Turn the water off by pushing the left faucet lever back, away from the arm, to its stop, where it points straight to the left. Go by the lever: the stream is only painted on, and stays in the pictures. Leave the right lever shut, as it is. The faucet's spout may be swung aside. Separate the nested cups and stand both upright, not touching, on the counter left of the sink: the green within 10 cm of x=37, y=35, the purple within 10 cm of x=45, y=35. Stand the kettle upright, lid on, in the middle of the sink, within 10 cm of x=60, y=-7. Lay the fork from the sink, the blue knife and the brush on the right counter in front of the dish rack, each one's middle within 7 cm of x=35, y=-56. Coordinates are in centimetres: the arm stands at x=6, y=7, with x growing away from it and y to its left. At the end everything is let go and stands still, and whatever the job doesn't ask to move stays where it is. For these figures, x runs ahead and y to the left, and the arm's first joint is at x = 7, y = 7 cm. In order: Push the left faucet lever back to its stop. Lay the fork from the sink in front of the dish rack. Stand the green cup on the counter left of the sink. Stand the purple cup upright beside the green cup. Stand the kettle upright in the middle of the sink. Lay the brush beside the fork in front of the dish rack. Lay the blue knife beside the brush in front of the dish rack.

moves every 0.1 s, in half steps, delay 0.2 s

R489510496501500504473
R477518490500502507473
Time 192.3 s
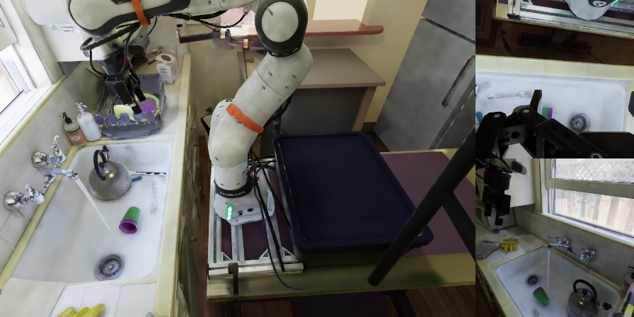C542 R427610425530595493515488402089e524541410

R456536478501502514460
R438548469502504519460
R439548466501504517460
R435552462501504517460
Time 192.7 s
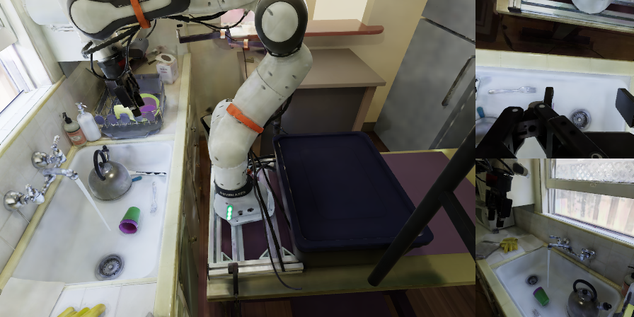C542 R424613425527596494515489402063e523540410

R431554460499506518460
R424556457499506518468
R443542465498506514478
R442544467500506513481
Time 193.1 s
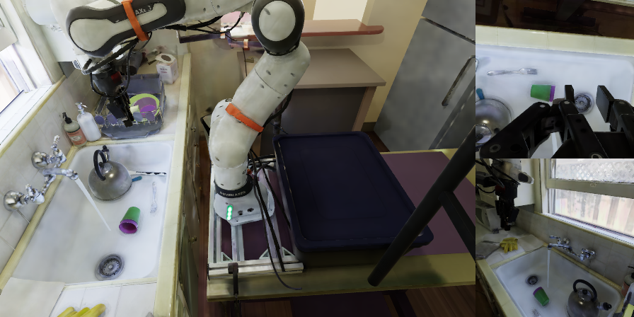C542 R415621420518598495516492402025e521539410

R435546464498506514490
R426552459499506516493
R443542465500504513500
R440544465500504513500
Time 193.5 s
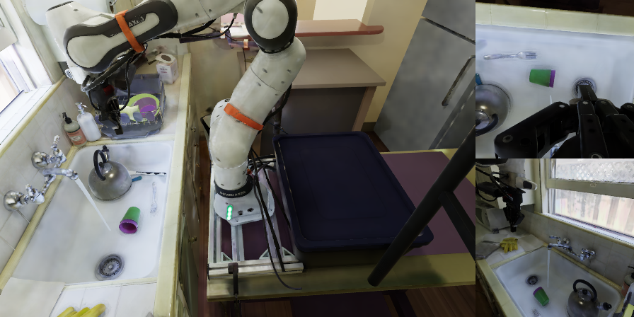C542 R406627416511599495515493401001e517538410

R435544464498506514500
R427550460499506516499
R443540468499506511499
R440544465499506511499
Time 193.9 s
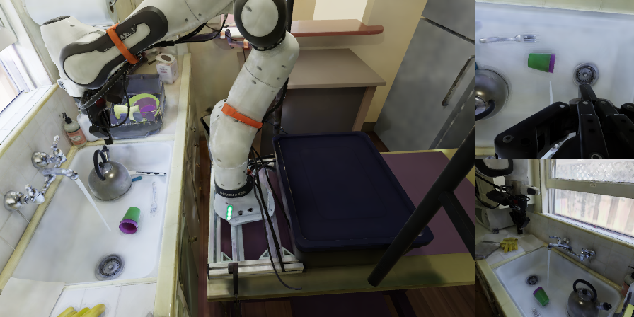C542 R398634412505600496515495401001e511536410

R435546464497506512499
R426552459498506514499
R442542467499504511499
R439544466499504511499
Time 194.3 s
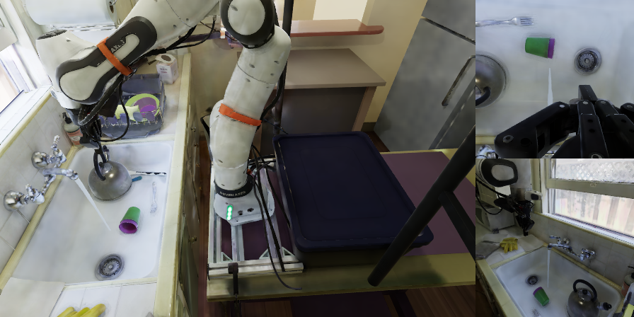C542 R389641408499600496514496401001e503535409

R433546466500506513499
R424550463499506516499
R440540468499506511499
R436542466499504511499
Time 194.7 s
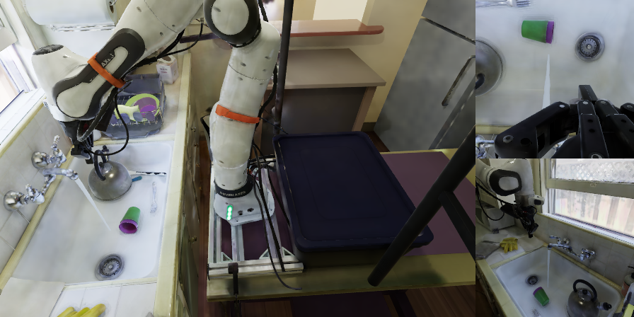C542 R381647404493600497514498401001e495534408

R429542464497504512499
R417546461498506514499
R433538468499506511499
R430542468499506511499
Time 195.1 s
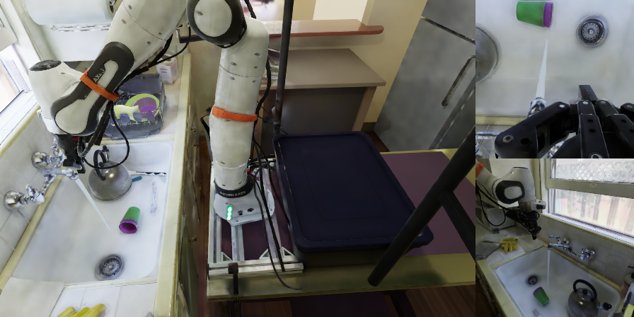C542 R373654400487599497513499401001e486535407

R424544467499504511499
R415548462498504514499
R431538470499504511499
R426540473499504508499
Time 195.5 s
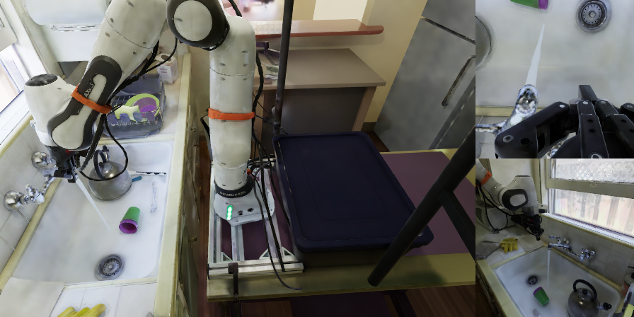C542 R364661396482598497512500401001e477536405

R421542475499504508499
R419538476499504508499
R410538478500504507499
R404538480
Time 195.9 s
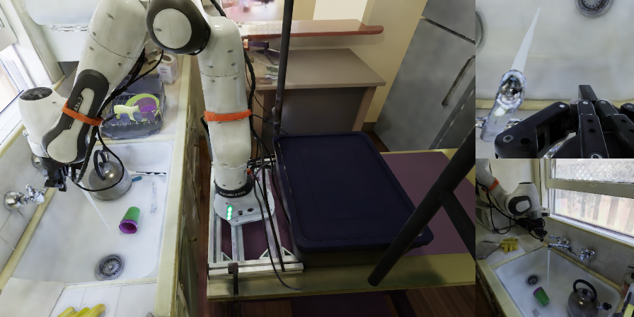C542 R356667392478597497511500401001e466539403

R405526482
R408516482
R415508482
R424502480
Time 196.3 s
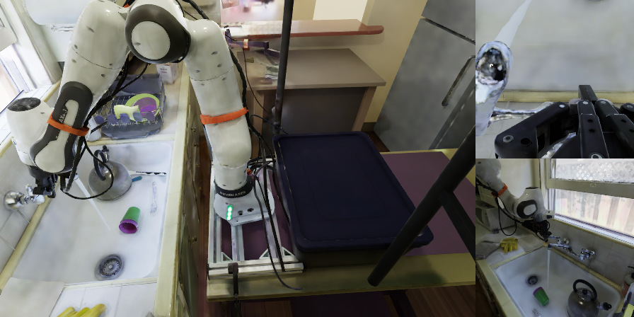C542 R345672390476597498510500401001e456543401

R445500484
R453500485
R453496488
R454494490
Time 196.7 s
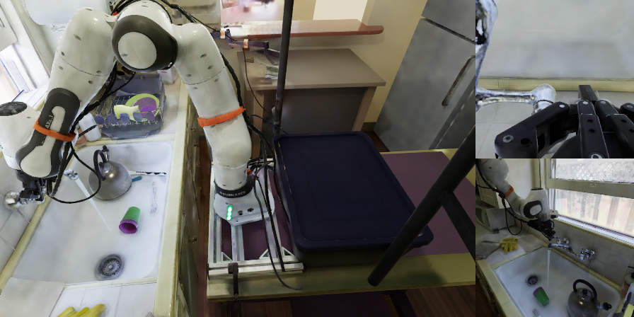C542 R337673388475597498510500401001e450547400

R454492493
R457492493
R460492493
R462492494
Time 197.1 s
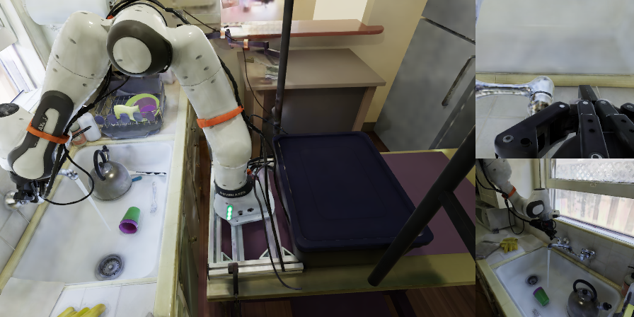C542 R333673387475597498511500401001e447549399

R462492494
R465492494
R471492495
R478492497
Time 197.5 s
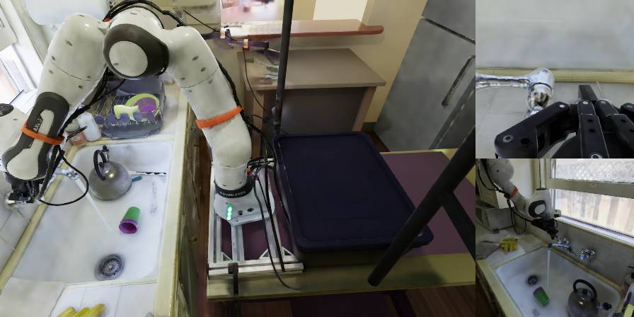C542 R330673386475597498511500401001e445550399

R480492497
R483492498
R483492498
R483492498
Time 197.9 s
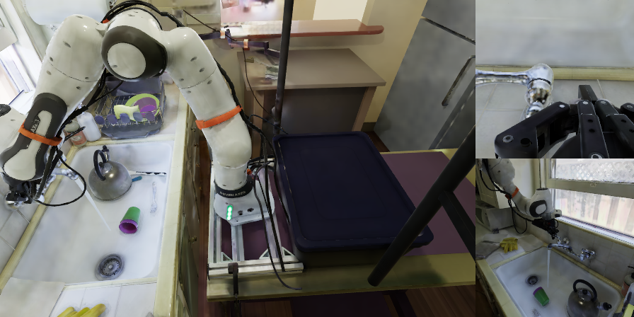C542 R328674386475597498511500401001e444551399

R483492498
R484492499
R487492500
R487492500
R487492500
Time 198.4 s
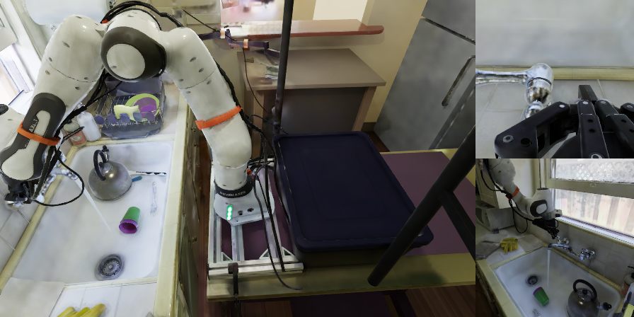C542 R328674386476597498510500400001e444551399

R487492500
R487492500
R487492500
R487492500
R487492500
R487492500
R487492500
R497486500
R507480502
R534466504
R560452509
R564450508
R590462522500508500499
R613484532500516497499
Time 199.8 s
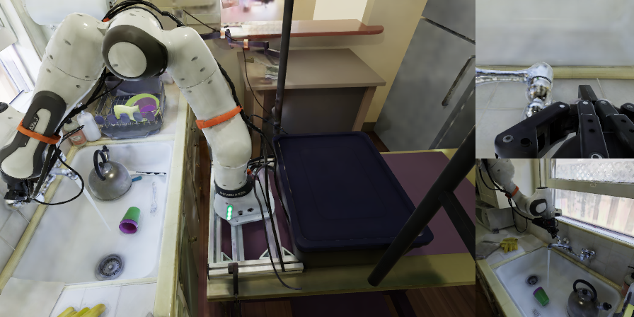C542 R329671386476597498509500400001e445550399

R630502541501522494499
R635516548501526492499
R635522551501528492499
R630526551500530493499
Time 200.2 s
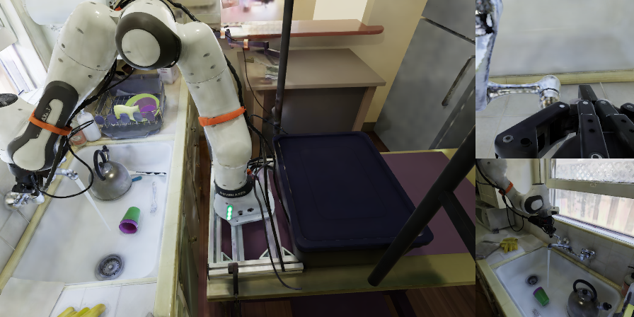C542 R338668390476597499501500400001e453545401

R605520538499522496499
R604522536499524496499
R606524540499526496499
R615530545501530494499
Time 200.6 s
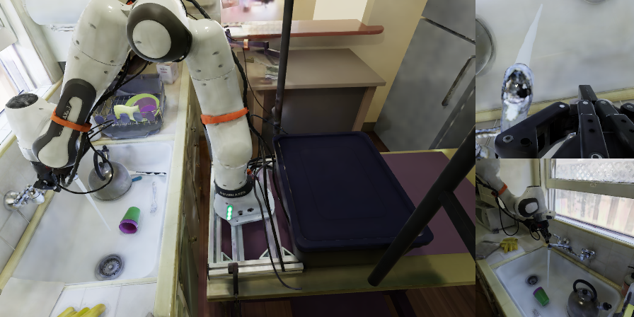C542 R350671397480598503487500401001e459542402

R597522534499522496499
R595526535499522496499
R596530540498526494499
R602538550498530494499
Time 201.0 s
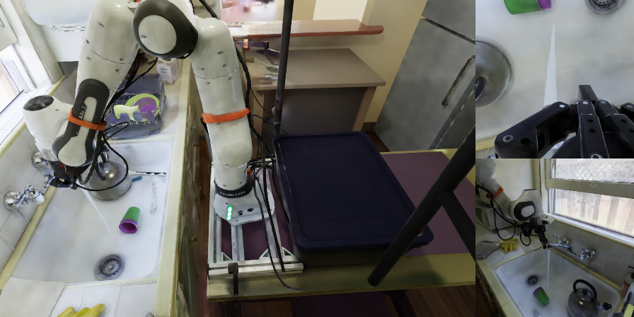C542 R359675403484598506474501404001e462540404

R602546558498532494514
R599550563496532495506
R596552565495532494500
R577538547496524495495
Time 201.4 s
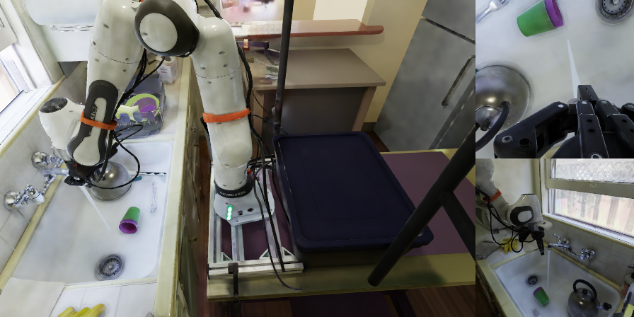C542 R368680410488599508459502409007e463540405

R568544546496524495505
R562552548496526495505
R565564558495530494500
R557556545495522494500
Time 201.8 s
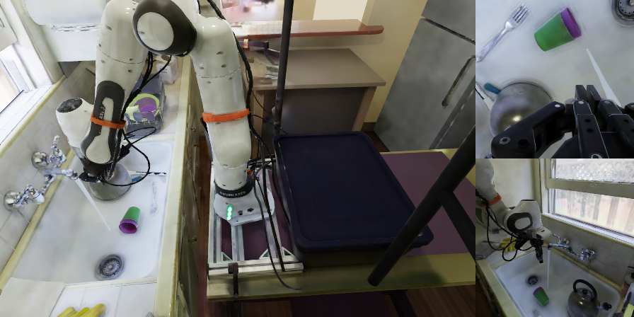C542 R375685418491599508447503415010e463540407

R552560548494524495507
R548564549494526495507
R548572559494528495506
R543558546494520495500
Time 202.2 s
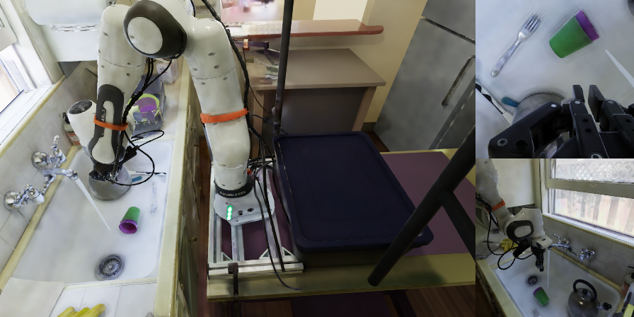C542 R379692426495600508437503422016e458542408

R538562549494520495505
R536566550494522495505
R537572558494526495500
R533560543496518495500
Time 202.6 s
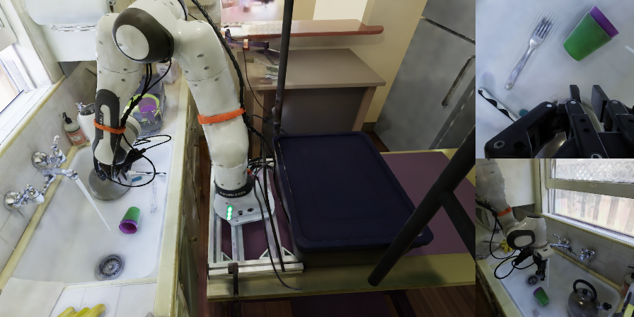C542 R383700435498600507427503431022e452545410

R534564544496520495500
R534568544495524496500
R536576550495528496500
R533562540496522498500
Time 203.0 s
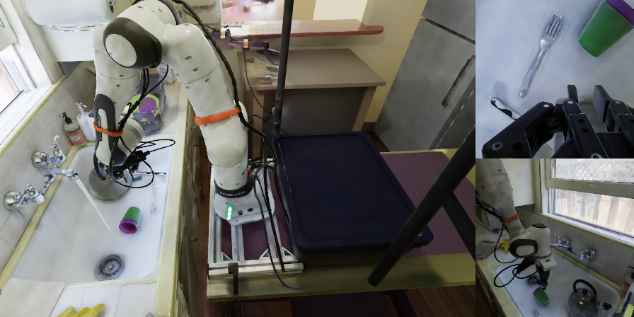C542 R385708443501600506420504440024e445550413

R534568542498522497505
R533572540498526497505
R534578544498530497500
R535588546498532497500
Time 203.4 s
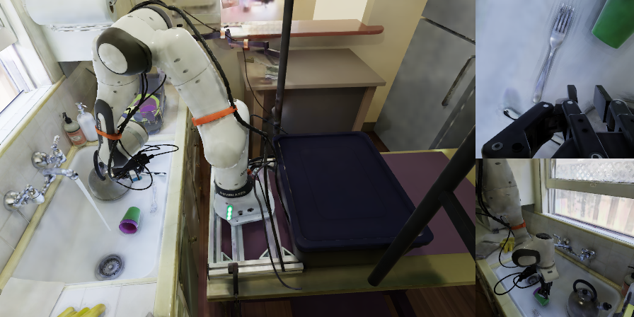C542 R387716450503600505413505451027e438556417

R534594544499534498500
R534600542499534498500
R529574525497524500500
R525574516497518500500
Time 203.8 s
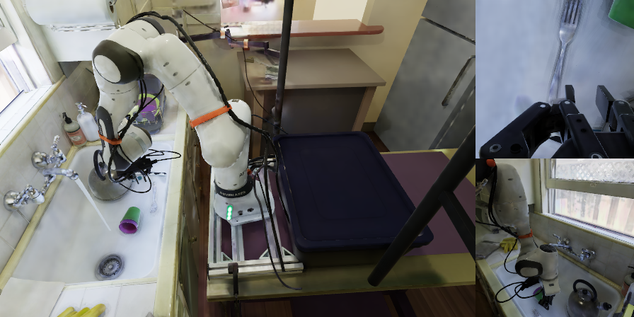C542 R390727458505600504407506464029e432564422

R522568509498514501500
R522564506498514501500
R524560505498512501500
R524550502497510500500
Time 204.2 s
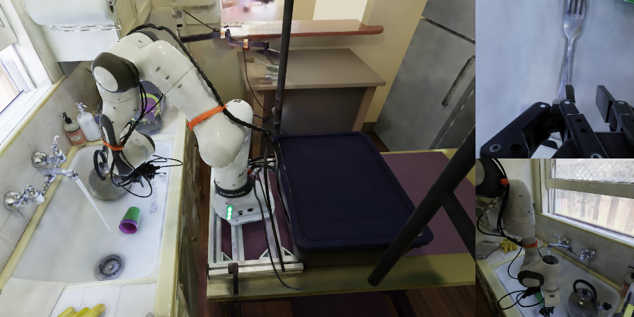C542 R391738462505600504404506472029e427573427

R523542500497508500500
R522532499498506501500
R520526497498506501500
R522524496
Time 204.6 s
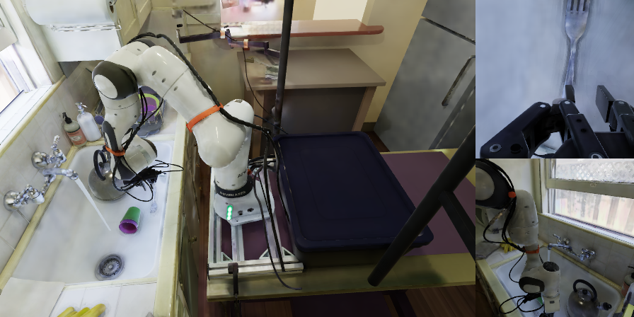C542 R392745463506600504403506475029e424580430

R524522495
R524522495
R524520495
R522514493
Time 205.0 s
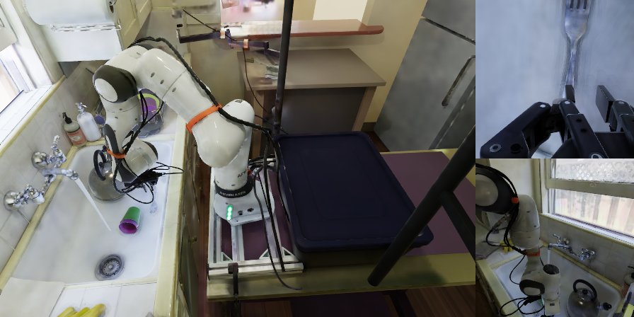C542 R392748463505600504403506475029e423583431

R522508493
R522504493
R522502493
R522500493
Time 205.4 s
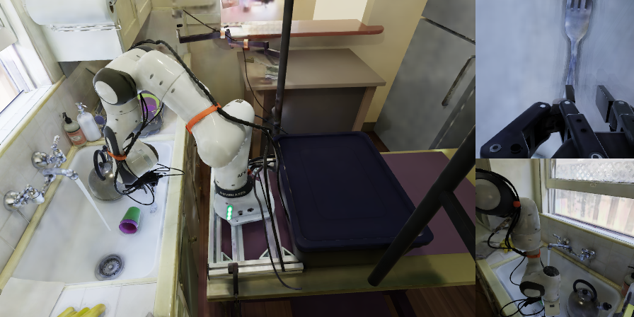C542 R392750463505600504403506475029e422585432

R524500495
R524500495
R525500493
R525500493
R524500492
R524500492
R524500492
R525500493
R528504491497506500500
R528506491499506498500
R530508490500506500500
R528508491500506500500
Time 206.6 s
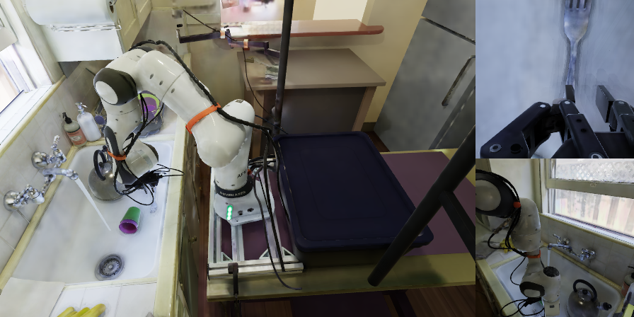C542 R392751463505600503403506477029e422585432

R529510488500508500500
R530514490500508500500
R525518491498506501500
R522520493
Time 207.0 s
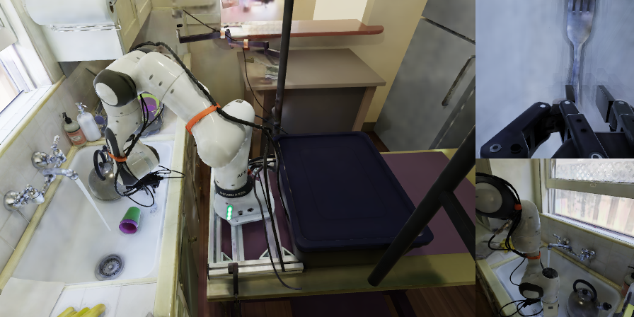C542 R393753463505600503402506479029e422586433

R519518495
R516516498
R513514500
R512512499
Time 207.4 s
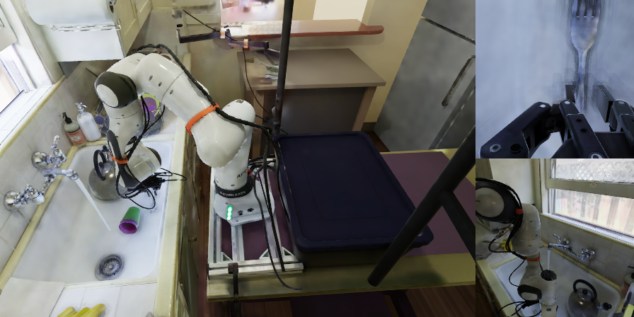C542 R394755462505600503402506480029e421589434

R513512497
R513510497
R515510496
R515508496
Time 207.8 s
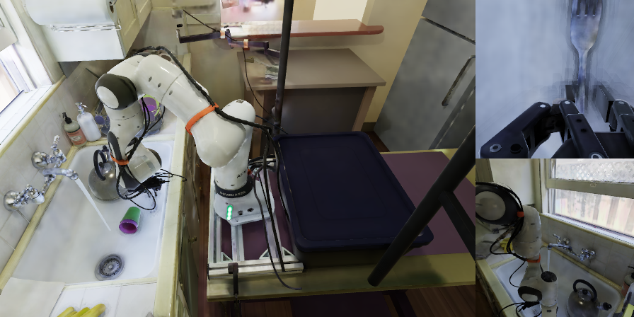C542 R394757462505600503402505481029e421590434

R515508496
R513506497
R513506497
R513506497
